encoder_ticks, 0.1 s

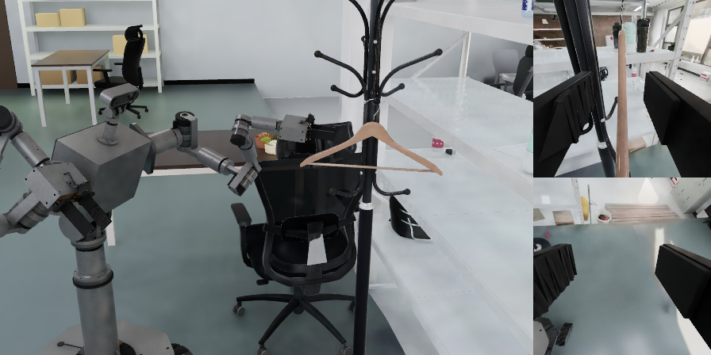R joints 158 15 -55 -106 101 122 25, 517 -525 1219, 73 -3 -68, 18 -95 24, 72. L joints -15 83 -58 -79 24 96 -45, 844 253 1263, 97 22 -11, 22 -97 -3, 44. Base. Camera 1290 -1418 1739, -35 87 -34, 93 37 0
3846,2215,1422,838,3192,3435,2329,72,1879,2995,1392,1151,2324,3135,1533,44,0,0,2048

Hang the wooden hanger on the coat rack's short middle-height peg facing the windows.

3846,2215,1422,838,3192,3435,2329,72,1870,3001,1394,1139,2325,3157,1542,42,0,0,2048
